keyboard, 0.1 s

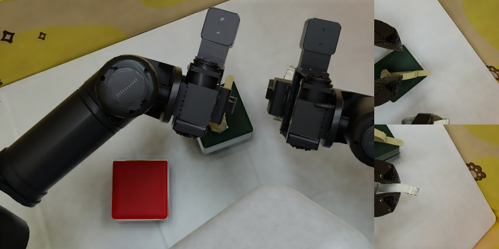R 180 895 273, 7 90 43, 98 2 -21, 13. L 37 873 251, 11 94 31, 95 -2 -31, 43. Camera 1013, 0 97 22, 100 0 0

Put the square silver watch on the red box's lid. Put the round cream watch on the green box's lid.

R> a22 r7 s13 q5 j1 x13 L> a24 f3 w3 k1 j1 z10
